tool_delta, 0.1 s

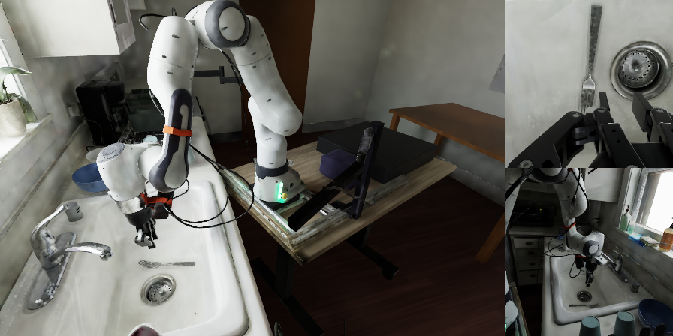R -320 628 596, 7 99 10, 12 9 -99, 30. Camera 605, 0 51 86, 100 0 0

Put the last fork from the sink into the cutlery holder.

R482532537495503496501
